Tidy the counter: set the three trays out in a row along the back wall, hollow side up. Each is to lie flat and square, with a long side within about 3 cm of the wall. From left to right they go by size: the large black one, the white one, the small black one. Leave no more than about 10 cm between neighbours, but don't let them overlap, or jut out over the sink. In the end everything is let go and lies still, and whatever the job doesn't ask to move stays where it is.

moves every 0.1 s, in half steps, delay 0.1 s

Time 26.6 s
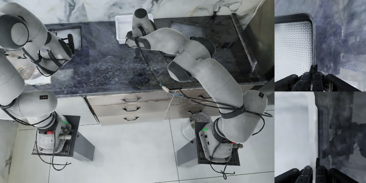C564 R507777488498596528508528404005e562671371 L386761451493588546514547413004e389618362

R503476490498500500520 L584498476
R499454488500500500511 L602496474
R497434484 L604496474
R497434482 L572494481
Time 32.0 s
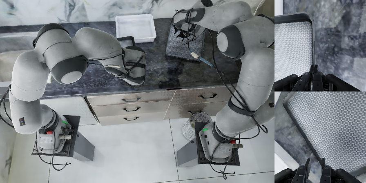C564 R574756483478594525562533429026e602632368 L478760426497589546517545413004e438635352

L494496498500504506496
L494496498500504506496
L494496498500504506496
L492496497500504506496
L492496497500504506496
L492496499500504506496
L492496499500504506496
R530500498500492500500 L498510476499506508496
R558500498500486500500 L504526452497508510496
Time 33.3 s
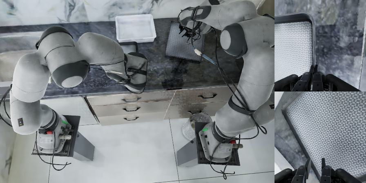C564 R588757484476594524569534436026e607632370 L481765417496590544506544411004e441637349

R571494491500474504500 L491554483500494504496e521528512
R567492493500472504500 L490548499502488498496
R575492494500468506500 L487548507502480494496
R563492495500474506500 L487540511503474490496
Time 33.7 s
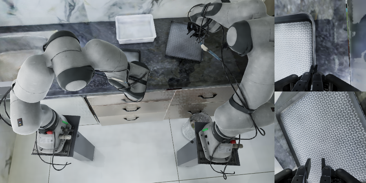C564 R599757484473594521576534444026e614632370 L481771413494590544494544410004e445640348

R570494497500472506500 L493538512503472488496
R572496497500472506500 L499538512503470484496
R580500500500468506500 L503540514503470482496e510522521
R566502501500474504500 L507536515502468480496e508520521
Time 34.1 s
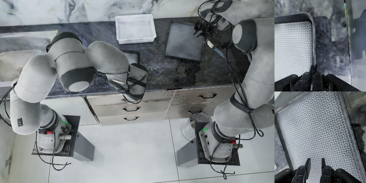C564 R610756483470594519580535452026e618632371 L479774414492589544491544410004e446642349

R570502503502474504500 L507536513502466480496
R574504504502472504500 L505536508502464478496
R582504502500468506500 L511536509502464478496
R570502501500474504500 L513534509502464476496
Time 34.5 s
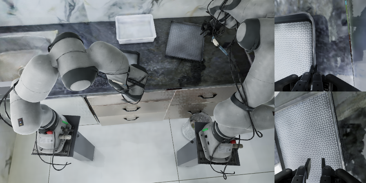C564 R621757484467593516585536461026e624634372 L478776415491589544489543411004e447643350

R570502503500474504500 L515532509502464476496
R562504503500476502500 L517530509502464476496
R554504500498476502500 L517530511502464474496
R550504500498478502500 L517530511502464474496
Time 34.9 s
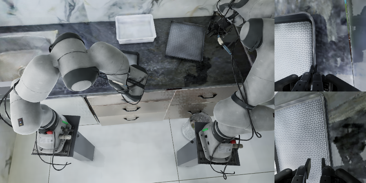C564 R631757484464592513587538469026e629637374 L478777415490589544489543410004e447644350

R544504499498482502500 L517530509502464474496
R538504499498484500500 L519530509502464474496
R532502498498486500500 L519530508502464474496
R528502496498486500500 L521528510502466474496
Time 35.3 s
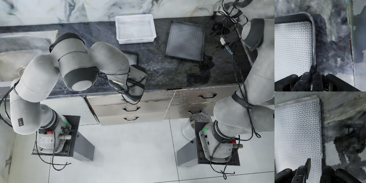C564 R637757485463592511589539474026e632639376 L478777415490589544489543410004e447644350

R524502496498488500500 L521528510502466474496
R520502496498490500500 L521530510502464474496
R514502495498490500500 L519532508502464474496
R511502493498492500500 L520532502500466474496
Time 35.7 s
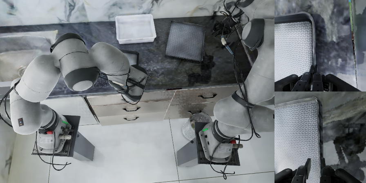C564 R639757485462592511589539477026e633640376 L477779416489589545490544411004e448645351

R509500493498492500500 L522530500500468474496
R509500493498492500500 L524526498500468474496
R508500495498494500500 L524528498500468474496
R506500496 L524528498500468474496
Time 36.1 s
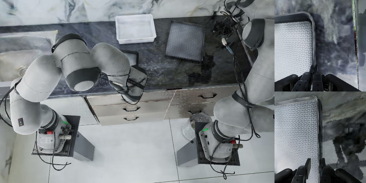C564 R640757484462592509590539479026e633641376 L477779417489588545490544411004e449646351

L522528498500468474496
L522526496500470474496
L522526496500470474496
L520526496498470474496
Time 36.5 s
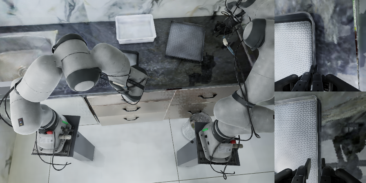C564 R640757484462592508590539480026e634641376 L477780417489588546491545411004e449646351

L520526496498470474496e502506506
L523524494498470474496
L523522494498472476496
L525520492498476476496
